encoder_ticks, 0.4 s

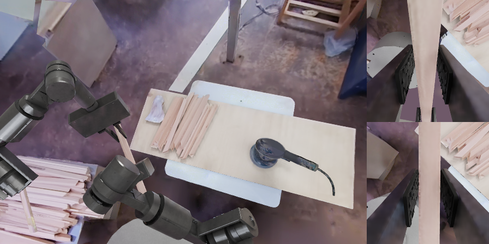R joints 152 -104 -129 -86 31 119 23, 423 16 266, 28 19 -94, 57 -82 0, 21. L joints -147 -103 137 -57 -51 107 -88, 538 96 262, -25 -18 -95, 57 -82 0, 22. Camera 368 -272 984, 32 19 -93, 15 -98 -14
3774,861,580,1069,2399,3397,2311,21,378,881,3601,1401,1464,3262,1050,22

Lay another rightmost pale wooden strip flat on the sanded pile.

3774,861,581,1069,2399,3397,2320,36,378,881,3601,1401,1464,3262,1048,0
